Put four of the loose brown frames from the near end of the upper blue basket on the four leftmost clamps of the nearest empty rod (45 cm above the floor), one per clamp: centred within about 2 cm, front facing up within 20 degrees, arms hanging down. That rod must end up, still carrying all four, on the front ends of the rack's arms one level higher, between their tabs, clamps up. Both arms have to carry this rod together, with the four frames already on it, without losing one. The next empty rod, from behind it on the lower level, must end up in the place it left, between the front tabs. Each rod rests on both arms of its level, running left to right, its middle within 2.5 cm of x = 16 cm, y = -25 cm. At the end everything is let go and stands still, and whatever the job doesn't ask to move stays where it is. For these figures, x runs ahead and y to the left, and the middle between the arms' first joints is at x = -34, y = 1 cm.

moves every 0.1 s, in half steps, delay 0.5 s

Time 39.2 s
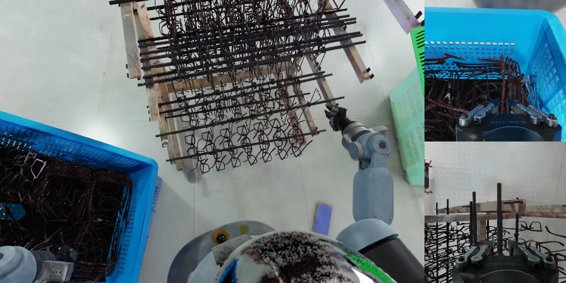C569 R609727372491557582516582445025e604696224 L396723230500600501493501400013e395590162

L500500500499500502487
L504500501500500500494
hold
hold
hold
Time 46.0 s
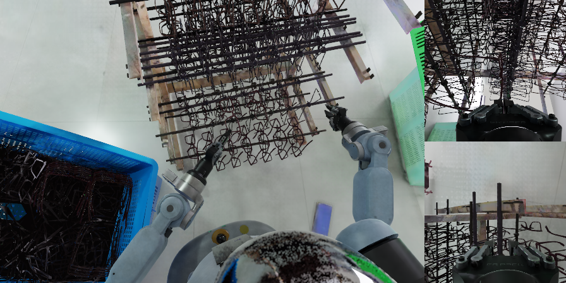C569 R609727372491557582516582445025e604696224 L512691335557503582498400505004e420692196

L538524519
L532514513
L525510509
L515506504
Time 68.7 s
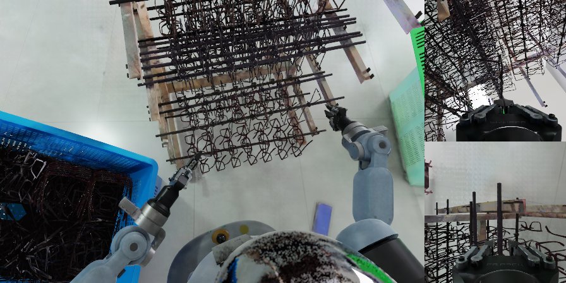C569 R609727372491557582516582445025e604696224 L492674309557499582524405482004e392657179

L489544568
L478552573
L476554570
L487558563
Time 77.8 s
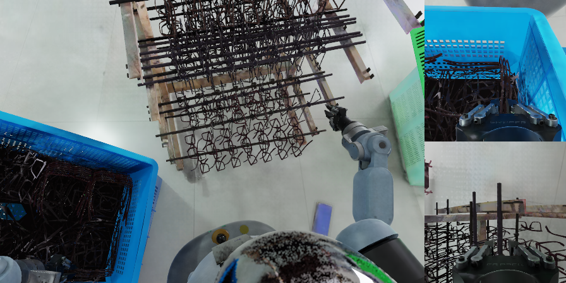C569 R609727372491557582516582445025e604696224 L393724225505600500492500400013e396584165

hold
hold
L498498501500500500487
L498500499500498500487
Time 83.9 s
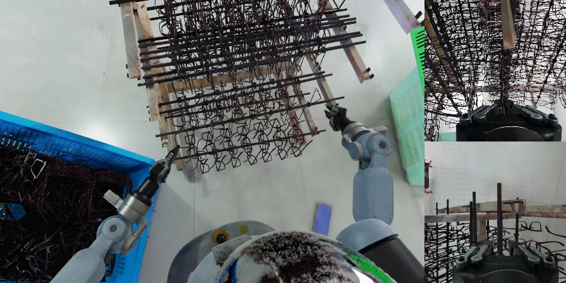C569 R609727372491557582516582445025e604696224 L472687320553503585498400505004e391657180

L528544535
L530532525
L530526521
L523518515e522526512
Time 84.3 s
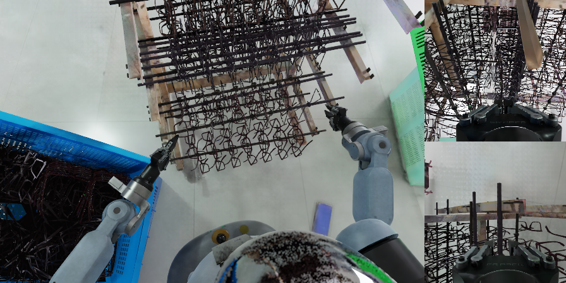C569 R609727372491557582516582445025e604696224 L471697332553503585497400505004e396668188

L518514511e519520507
L509510507
L503506505
L501504502
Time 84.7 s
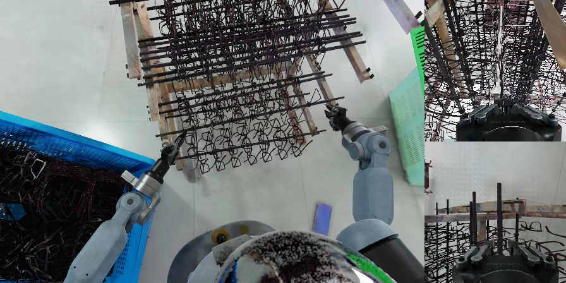C569 R609727372491557582516582445025e604696224 L477704338553503585497400506004e401676194

hold
hold
hold
hold
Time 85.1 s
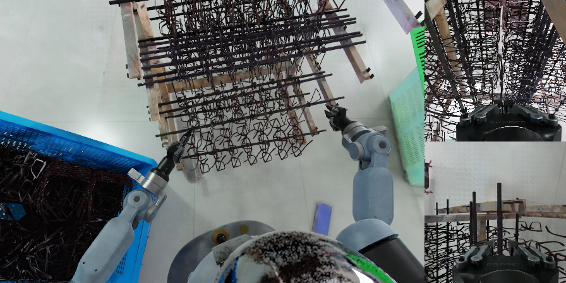C569 R609727372491557582516582445025e604696224 L480706340553503585497400506004e404679195

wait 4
L500508500
L501514498
L501514498
L501514498
L503516497
L503512497
L501510498
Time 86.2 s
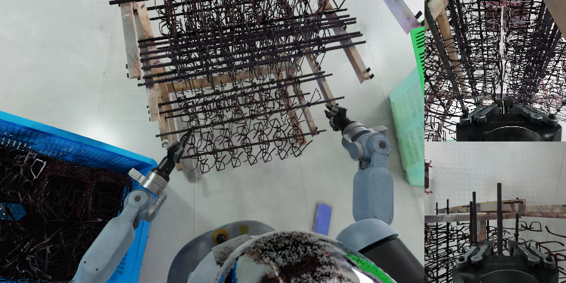C569 R609727372491557582516582445025e604696224 L480707340553504585498400506004e404679196

L501508498
L501506498
L503502497
L503502497
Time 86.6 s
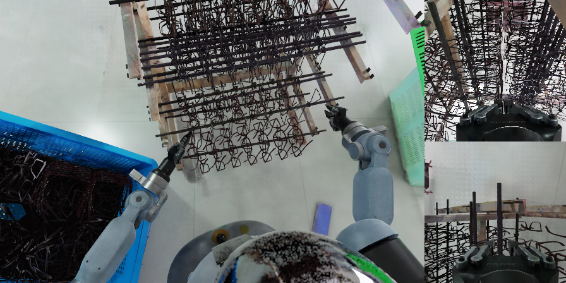C569 R609727372491557582516582445025e604696224 L480710340553504585498400506004e405680196

L501502496
L501502498
hold
hold
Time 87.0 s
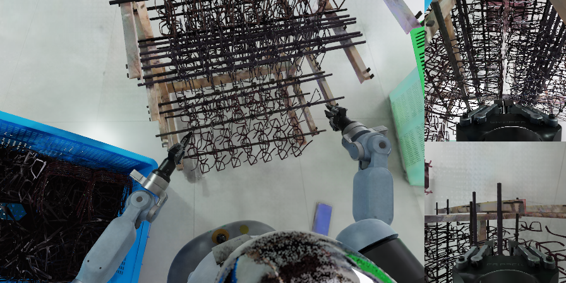C569 R609727372491557582516582445025e604696225 L480711340553503585498400506004e405680196

hold
R497506510 L500502500500502500523
R497512520 L500502500500502500523
R495518526 L491500495500500500518
R497520526 L487494488502500501505
R498516520 L475498477
R498512514 L471500469
R498506506 L473510478487490501500
L480516490475480501500
L491510495471478500500
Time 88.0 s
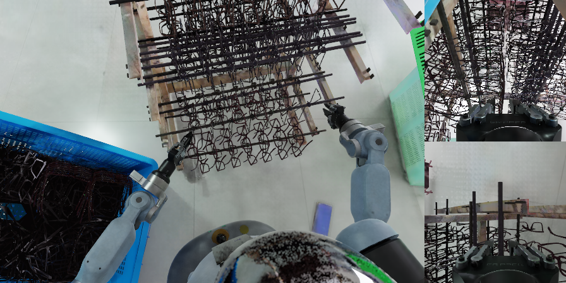C569 R609730377491557582516582445025e604697228 L479711338553504584498400506026e404679195

L492512500469478500500
L495512505469476500500
L497512510471476500500
L506518524475482499500
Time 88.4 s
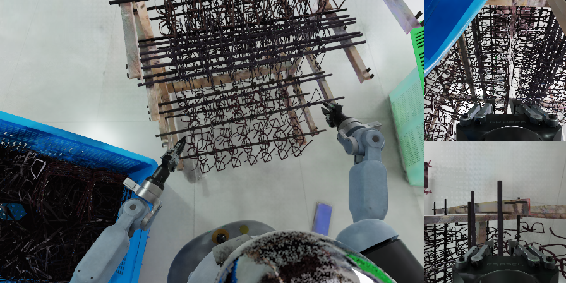C569 R609731378491557582516582445025e603697230 L473715334546513588498401516026e402677190

L503526542479484500500
L501534550481484501500
L503536551481484501500
L500530544483486501500
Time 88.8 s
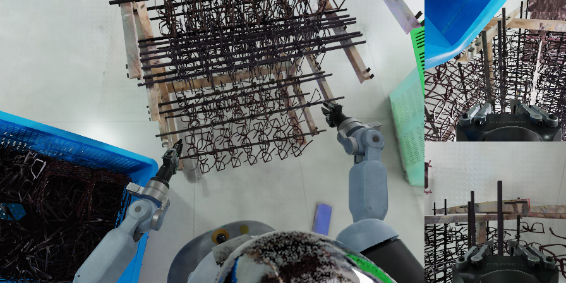C569 R609731378491557582516582445025e603697230 L470721335529536589494408539026e404678191

L502520538487490501500
L499514527492494500500e528522526
L499508518496496501500e526520511
L498504508
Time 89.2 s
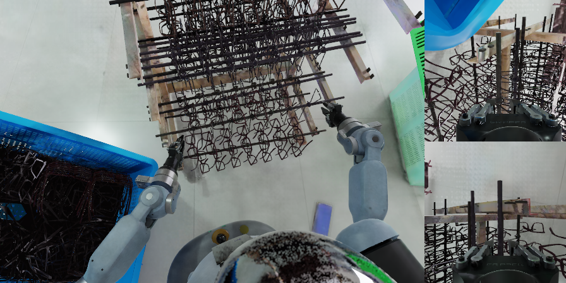C569 R609731378491557582516582445025e603697230 L470729343518550584489416553026e409684201

L499500504
L497498503
L497498503
hold
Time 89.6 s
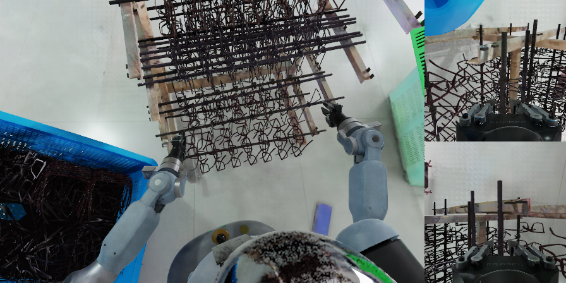C569 R609731378491557582516582445025e603697230 L470733349513557581486420558026e414688208

hold
hold
hold
R503508513 L504506514
R503516526 L507514527
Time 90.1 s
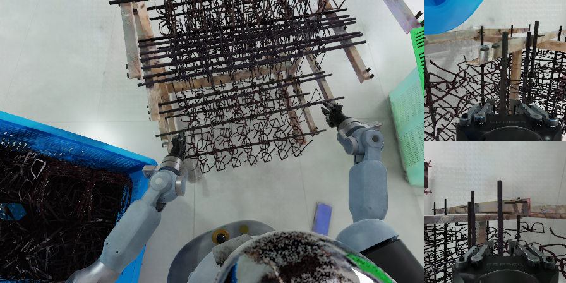C569 R609731378491557582516582445025e603697230 L470733349513557581486420558026e416689209

R501522527 L507520529
R499522525 L503520528
R500516516 L501514519
R499508510 L501508511e518512501
R499504504 L501504502e514510496
L501504498
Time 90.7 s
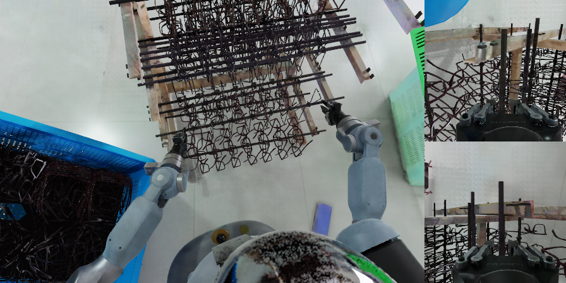C569 R609733382491557582516582445025e604697233 L471735353513557581486420558026e418690211

hold
hold
R498500499501500498474 L499502498500500500474
R498500499501500498474 L499502498500500500474
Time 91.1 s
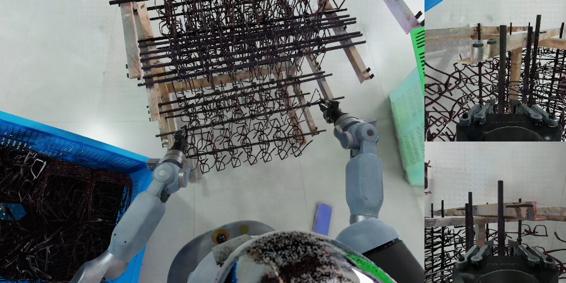C569 R609736385491557582516582445025e603698236 L472737356513556582486420558026e420692213

R498500499500500500485 L500502500500500500486
R498500499500500500488 L501502498500500500489
R498500499500500500488 L500502500500500500489
R498500499500500500488 L500502500500500500489
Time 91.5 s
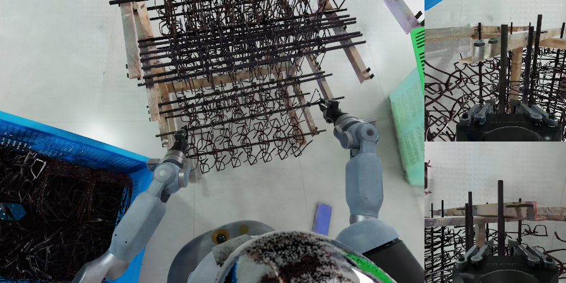C569 R609736385492557582517582445014e603698236 L472737356513556582486420558015e421692213

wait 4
R500494500 L501496498
R500490500 L501492498
R499480502 L500482500
R501470502 L501470502
R504454499 L505456497
R506448493 L508448492e500502492
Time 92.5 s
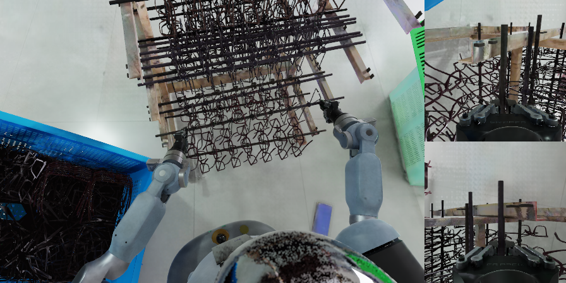C569 R609736385492557582517582445013e603698236 L471737356513556582486419558013e420692213

R508448471 L511448470e499502473
R511452451 L512452449
R511442445 L514440444
R511424451 L513422452
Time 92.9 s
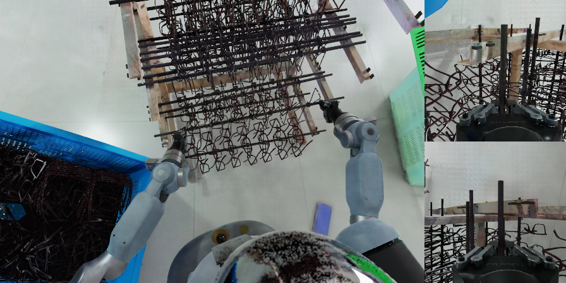C569 R608733384491558581517581443013e604697235 L471734355512557581486420559013e419691212

R511406460 L513404460e496500476
R511404461 L513400462e505504481
R510400465 L513398462
R509398467 L512396464
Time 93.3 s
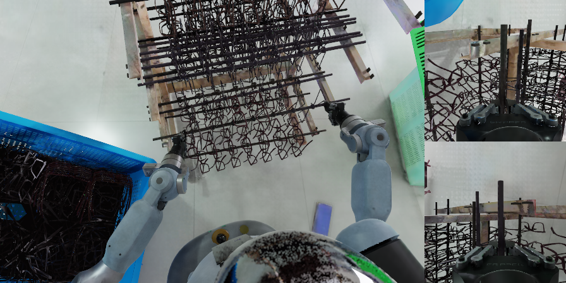C569 R609725374491559581516581443013e605696228 L471726345512558580486421559013e418691207

R507394475 L511390476e507506512
R506390485 L509386484e520514526
R503388497 L506384493
R499386504 L504380501
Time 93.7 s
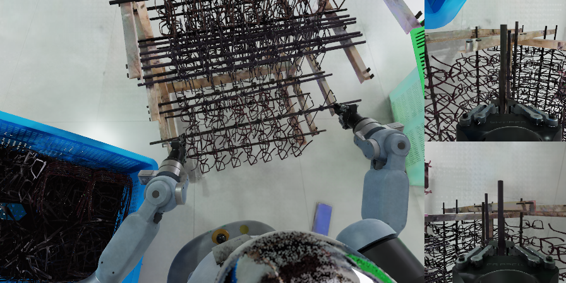C569 R610708365491558581516581443013e608694223 L473710336512558580485421559013e416690203

R497392518e569454542 L499384518506502500490e513498578
R494402529e579440543 L496394530506502500490e523498583
R492448543 L496440545
R489486555 L492476558
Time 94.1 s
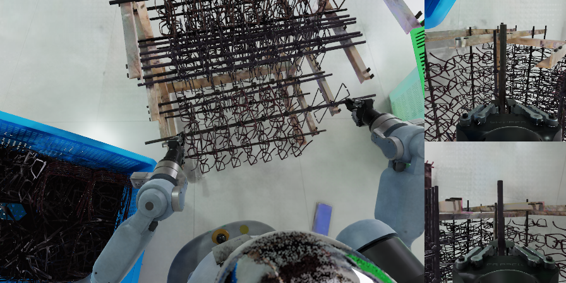C569 R611689360491559580516581443013e614690225 L473691331512559580486421560013e416690208

R490508551e534466528 L492498552
R492504543e536462520 L494498544
R497506526 L498496529
R498504516 L499492518e516508511
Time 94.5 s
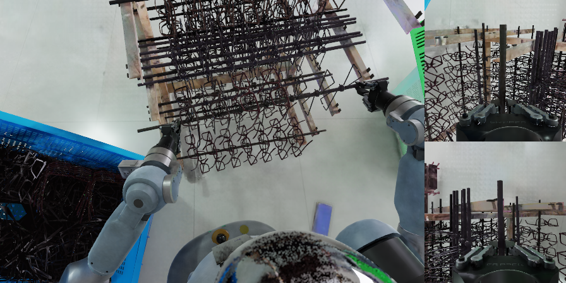C569 R609671366492557582517582445013e625682234 L472674337513557581486420559013e418688220

R499496510 L501488511e515508506
R500492506e510490503 L503490503
R501492504e508490500 L504490501
R503494505 L506490502
